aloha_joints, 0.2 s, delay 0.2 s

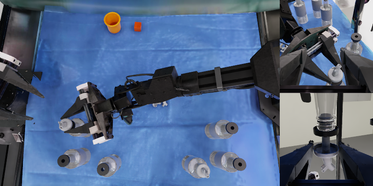R joints 2 38 -8 131 24 45, -101 208 178, -35 91 -20, -93 -36 1, 30. L joints -9 -68 60 -23 28 27, -75 236 298, -32 -89 -33, -93 36 -6, 42. Camera -142 5 680, 24 4 -97, 1 -100 -4
[-0.158, -1.184, 1.043, -0.403, 0.495, 0.478, 0.61, 0.036, 0.662, -0.131, 2.280, 0.419, 0.782, 0.44]

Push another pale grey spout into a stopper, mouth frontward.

[-0.158, -1.184, 1.043, -0.403, 0.495, 0.478, 0.62, 0.040, 0.676, -0.127, 2.306, 0.412, 0.759, 0.00]
